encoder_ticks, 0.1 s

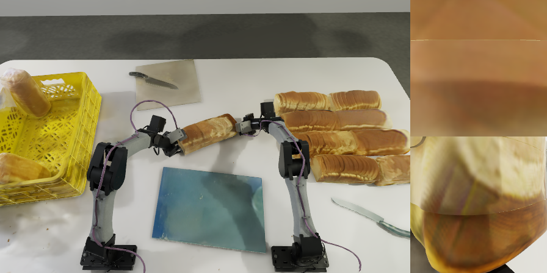R joints 6 161 132 -24 -50 -101, 606 -162 18, 31 80 -52, 69 19 70, 4. L joints -17 132 91 -23 25 39, 476 129 21, 25 -52 -82, -88 -47 2, 51. Camera -91 -23 1002, 54 2 -84, 1 -100 -2
2112,3883,3550,1771,1479,899,4,1851,3552,3082,1788,2333,2487,51

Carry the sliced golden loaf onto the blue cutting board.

2122,3891,3556,1772,1472,900,5,1838,3563,3101,1804,2323,2461,50
